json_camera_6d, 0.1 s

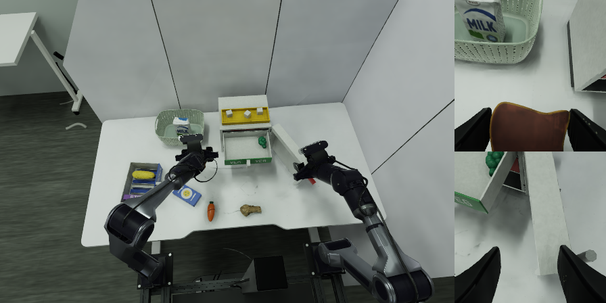R 259 39 896, -27 -17 95, 90 -38 19, 48. L -109 4 1013, 1 -18 98, 100 -9 -2, 63. Camera 1038, -2 -48 -88
{"right": {"position": [0.259, 0.039, 0.896], "rotation": [-0.333, -0.908, -0.254, 0.905, -0.383, 0.186], "gripper": 0.048}, "left": {"position": [-0.109, 0.004, 1.013], "rotation": [-0.090, -0.980, -0.180, 0.996, -0.087, -0.022], "gripper": 0.063}}

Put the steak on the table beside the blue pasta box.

{"right": {"position": [0.259, 0.039, 0.896], "rotation": [-0.333, -0.908, -0.253, 0.905, -0.383, 0.186], "gripper": 0.048}, "left": {"position": [-0.105, 0.008, 1.045], "rotation": [-0.095, -0.984, -0.149, 0.995, -0.096, 0.000], "gripper": 0.023}}
